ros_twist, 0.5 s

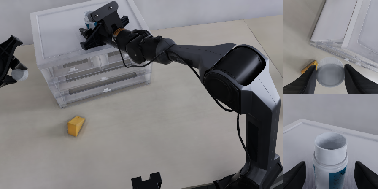R 489 46 253, 79 55 -26, 57 -82 0, 61. L 320 240 276, 47 -23 -85, 48 -74 47, 34. Camera -109 -3 730, 56 -10 -82, -17 -98 0

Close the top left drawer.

right_twist: {linear: {x: -0.079, y: -0.048, z: 0.051}, angular: {x: -0.03, y: 0.13, z: 0.00}}
right_gripper: {position: 0.062}
left_twist: {linear: {x: 0.000, y: 0.000, z: 0.000}, angular: {x: 0.00, y: 0.00, z: 0.00}}
left_gripper: {position: 0.000}
